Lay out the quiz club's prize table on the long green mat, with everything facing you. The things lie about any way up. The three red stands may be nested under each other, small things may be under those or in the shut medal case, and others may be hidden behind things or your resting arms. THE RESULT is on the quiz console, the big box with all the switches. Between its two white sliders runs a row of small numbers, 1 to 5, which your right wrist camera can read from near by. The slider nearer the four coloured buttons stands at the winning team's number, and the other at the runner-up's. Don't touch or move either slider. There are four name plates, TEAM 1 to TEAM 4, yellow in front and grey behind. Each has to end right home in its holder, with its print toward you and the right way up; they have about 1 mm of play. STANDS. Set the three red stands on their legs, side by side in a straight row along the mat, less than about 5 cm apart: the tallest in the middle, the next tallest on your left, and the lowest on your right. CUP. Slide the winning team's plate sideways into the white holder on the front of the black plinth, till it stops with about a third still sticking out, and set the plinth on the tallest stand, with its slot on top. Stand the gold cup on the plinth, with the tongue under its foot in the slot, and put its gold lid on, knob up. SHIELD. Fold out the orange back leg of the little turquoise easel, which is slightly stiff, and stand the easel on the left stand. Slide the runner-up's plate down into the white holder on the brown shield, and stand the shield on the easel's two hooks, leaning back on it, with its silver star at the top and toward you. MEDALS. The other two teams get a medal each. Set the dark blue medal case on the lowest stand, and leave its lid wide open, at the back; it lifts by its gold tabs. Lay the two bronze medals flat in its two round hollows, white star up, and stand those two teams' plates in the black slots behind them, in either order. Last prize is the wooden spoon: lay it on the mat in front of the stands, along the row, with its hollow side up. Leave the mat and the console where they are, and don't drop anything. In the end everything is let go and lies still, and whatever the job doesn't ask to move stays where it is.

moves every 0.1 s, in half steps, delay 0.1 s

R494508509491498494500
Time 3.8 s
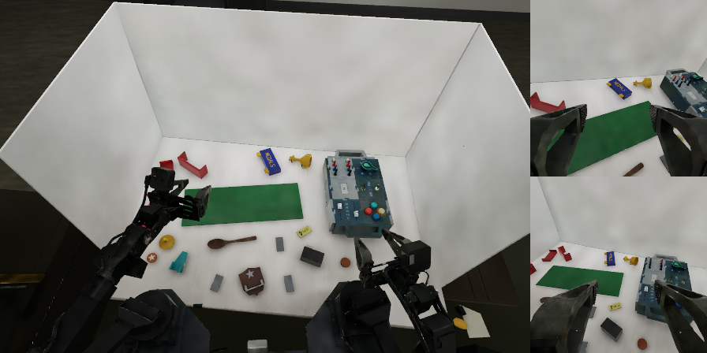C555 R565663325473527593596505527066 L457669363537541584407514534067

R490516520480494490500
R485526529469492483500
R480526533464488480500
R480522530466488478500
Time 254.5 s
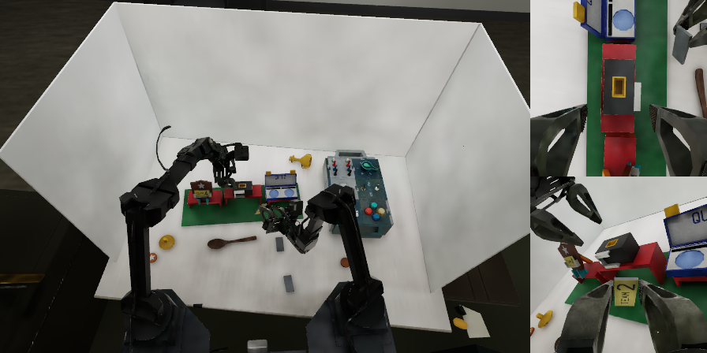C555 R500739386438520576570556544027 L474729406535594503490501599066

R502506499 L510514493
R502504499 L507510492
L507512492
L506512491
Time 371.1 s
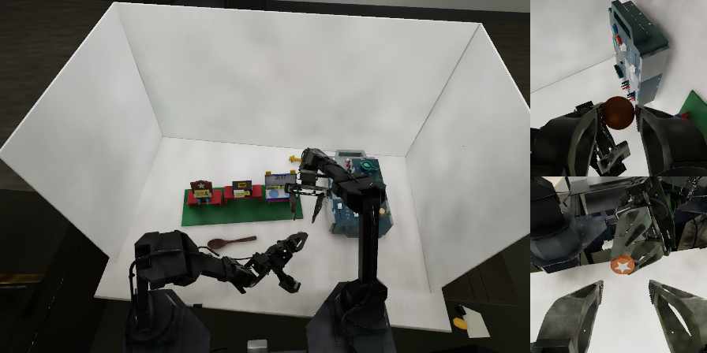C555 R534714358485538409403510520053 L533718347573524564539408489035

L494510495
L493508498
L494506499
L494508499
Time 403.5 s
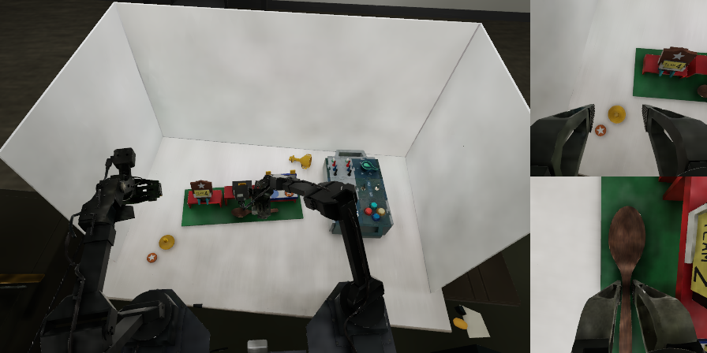C555 R491759390467594498490499600011 L412688365491589545402498483051

R514520495
R512512496
R513510497
R512508496
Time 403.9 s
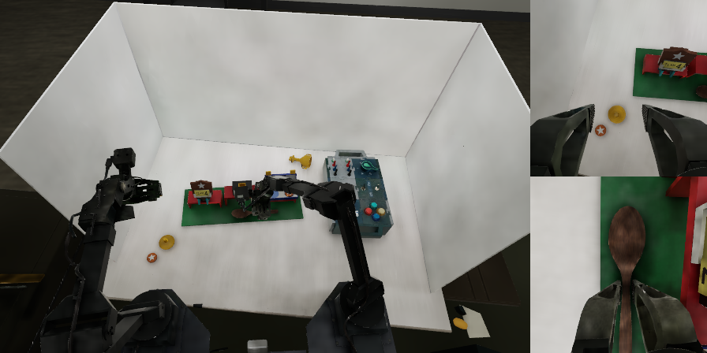C555 R491761389467594498491499600011 L412688365491589545402498483051

R512510496
R510508497
R509506496
R508506497
R506506495
R508506497
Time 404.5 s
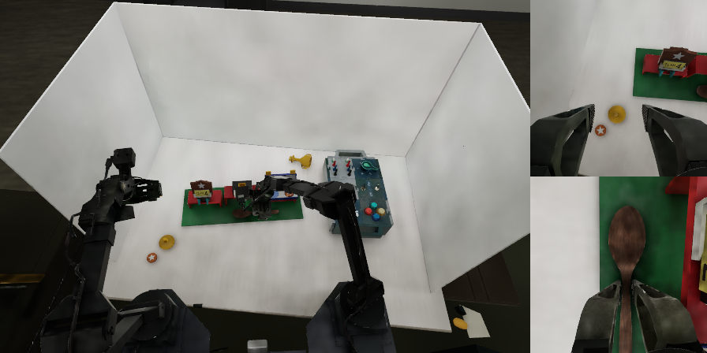C555 R492761390467594498492499600011 L412688365491589545402498483051

R505504496
R504504499
R505504496
R505504496
R504502499
R503502498
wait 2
R504502499
R503502498
R503502498
R503504498500500500514
R503502500500500500513
R503502500500500500510
R495496506
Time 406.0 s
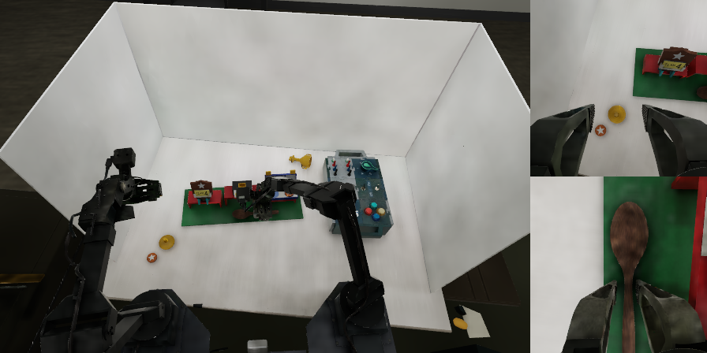C555 R493762388467594496492501600021 L412688365491589545402498483051

R496498508
R496498508
R497498510
R499490508 L512478503
R503482508 L523456507499502498500
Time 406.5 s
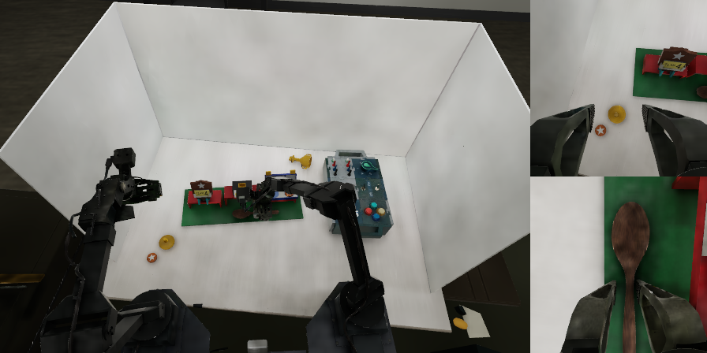C555 R493762388467594496491501600022 L412688365491589545402499482051

R510462507 L536428510
R514444509 L542416508
R509408516 L545406503
R497378520506502505500 L544404499
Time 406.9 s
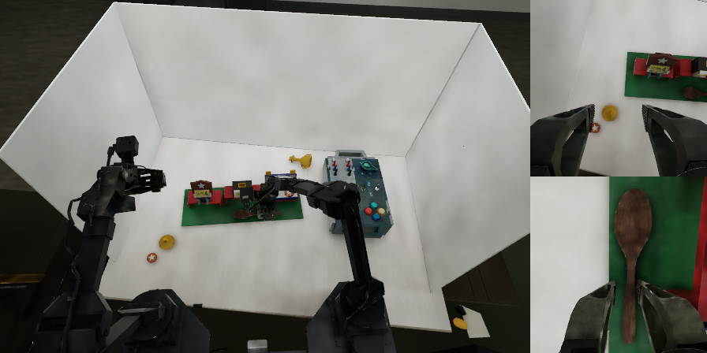C555 R497759387470595494491503600023 L419676366492589545401500484051

R485358517508500507500 L540406490500498503500
R477348515508500507500 L539406485
R447368516512502509531 L524440489
R423394511514502512531 L509472496
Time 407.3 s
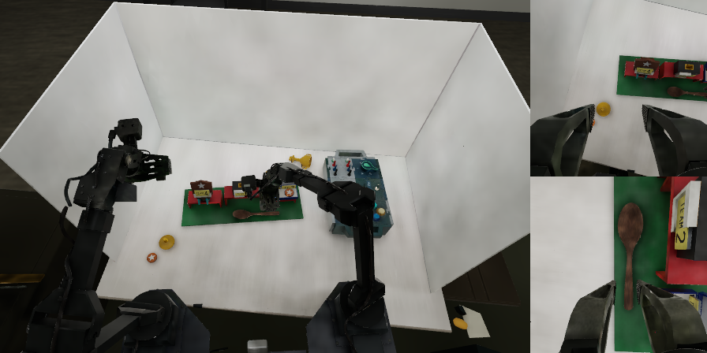C555 R499741388470595494493505600029 L427660364492589545401499484051

R408412502514500512518 L498492501
R396426496515500513500 L496496501
R392436494515502513500 L496496501
R388444492515502516500 L496496501
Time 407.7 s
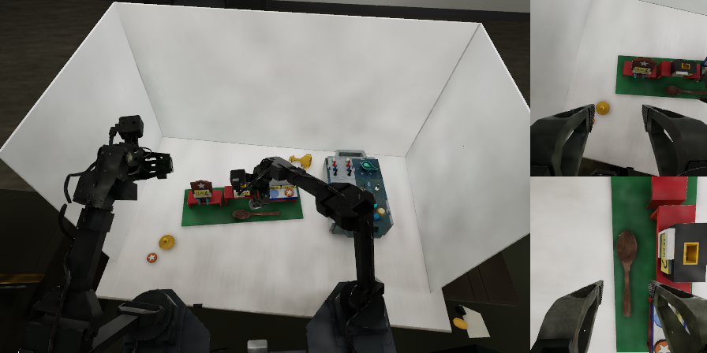C555 R489733387468595497496502600053 L427659364492589545401499484051

R387454488513502517500
R388462482511502517500
R390468478509502516500
R391468476508502517500
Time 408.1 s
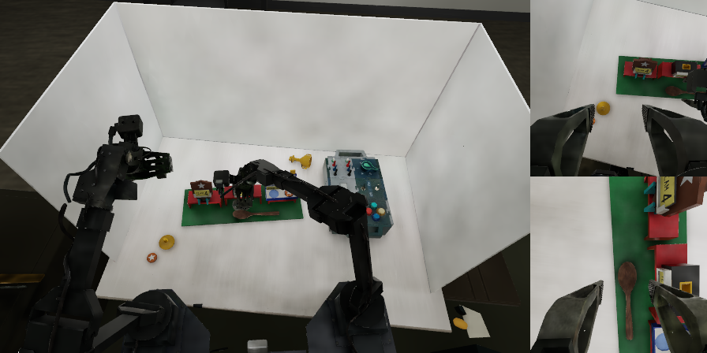C555 R475730383464593502498497600053 L427658364491589545401499483051

R390470471508500517500
R390470468508500517500
R391470463506502518500
R394470460507502520500
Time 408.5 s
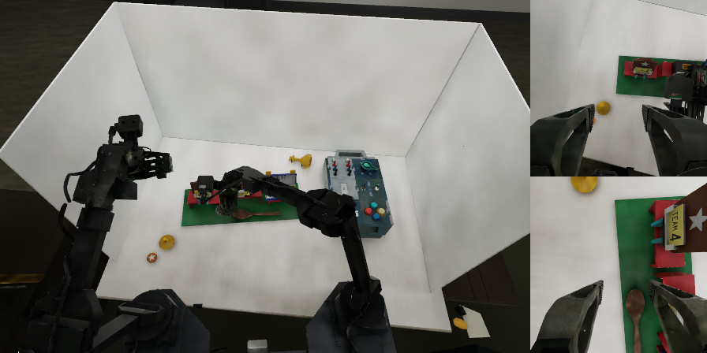C555 R461730378460591504500496600053 L427658364491589545401499483051

R394470458507500520500
R396470456505500519500
R396468454503500520500
R398470449503500520500
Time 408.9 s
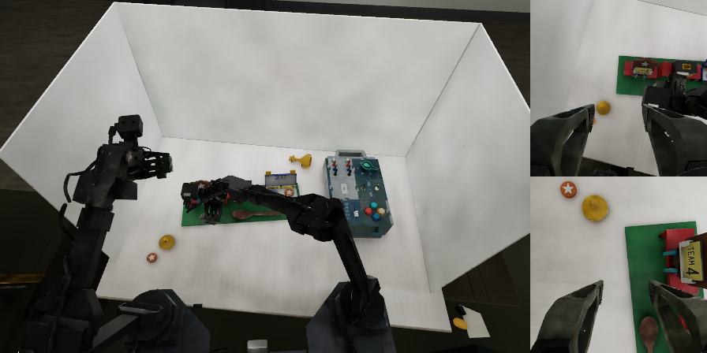C555 R448731371455589505502495600053 L427658364491589545401499483051

R397466445504502522500
R399470441501500522500
R398468439501500522500
R403474439500500520500
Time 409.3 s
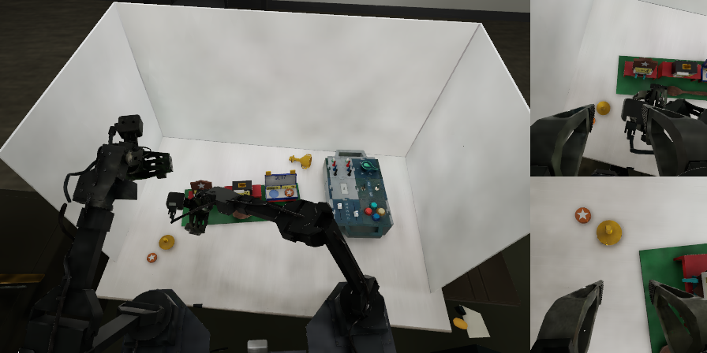C555 R436732363450586505504496600053 L427658364491589545401499483051

R404472437501500522500
R406476436501500522500
R409482437499500521500
R410488435499498521500
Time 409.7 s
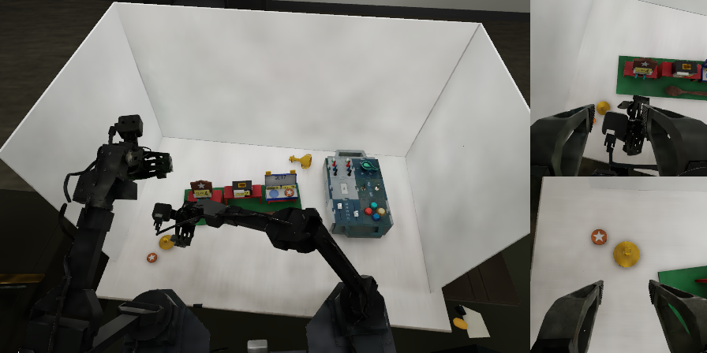C555 R425735354445583505506498600053 L427658364491589545401499483051

R413490439499500521500
R420504448499500518500
R425516454501498517500
R432520464499500516500
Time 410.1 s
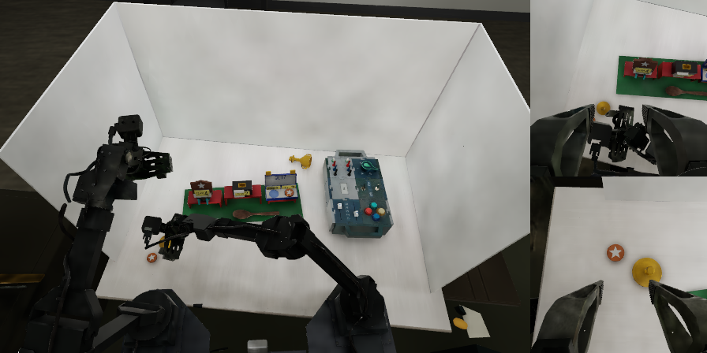C555 R416742346441581503506500600053 L427658364491589545401499483051

R445498474501500514500
R453492481501500514500
R455490484503498513500
R459494486503500513500
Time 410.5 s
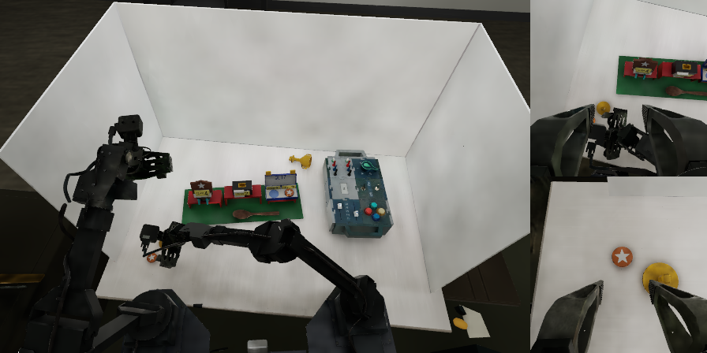C555 R412750344441580503506501600053 L427658364491589545401499483051

R461488485503498513500
R459480483503498513500
R462476484503498513500
R461472485503498513500
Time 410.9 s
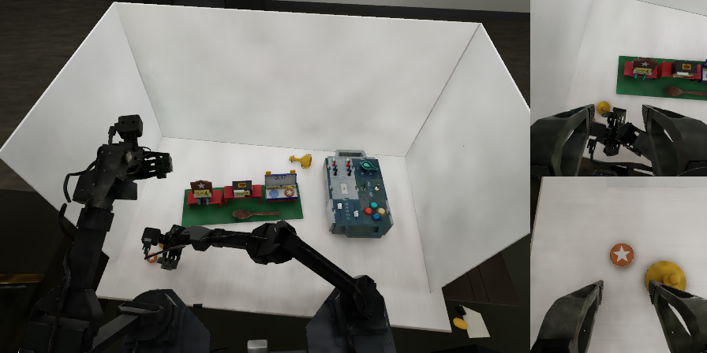C555 R411756344441580503507501600053 L427658364491589545401499483051

R461472485503498513500
R461472485501498512500
R459472483504496512500
R464466482504496512500
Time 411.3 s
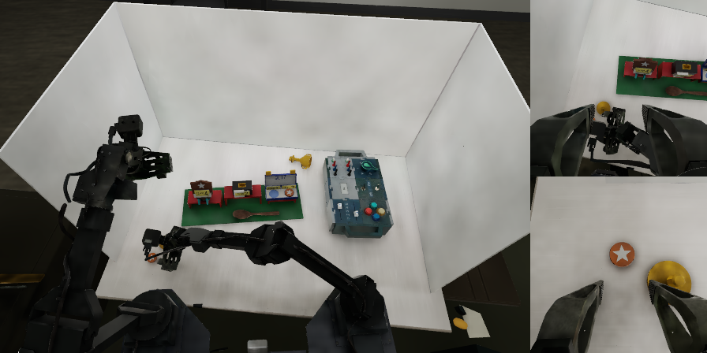C555 R411759344440580503507501600053 L427658364491589545401499483051

R464462482504496512500
R462454484503498513500
R463456485503498513500
R464456482503498513500
R465456484501498512500
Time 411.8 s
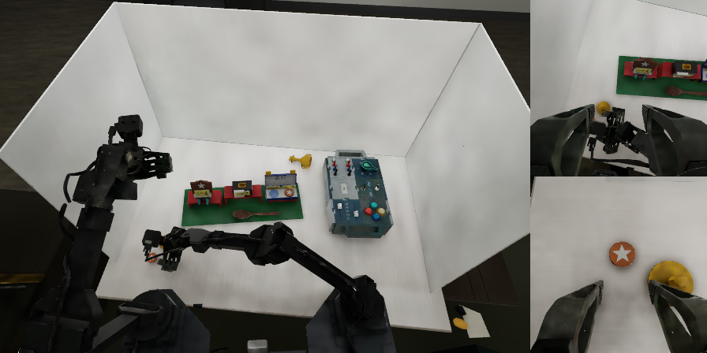C555 R410759344440580503507501600053 L427658364491589545401499483051

R472464486502498509500
R481470495500498507500
R490480500
R495488504
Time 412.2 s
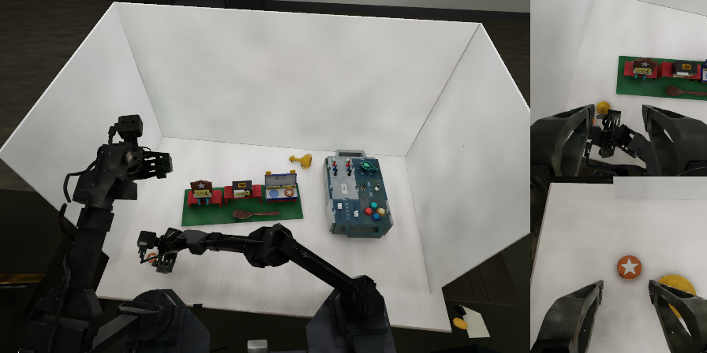C555 R406756341437578503505501600053 L427658364491589545401499483051

R498488504
R499490506
R499492506
R500492503
R500492503
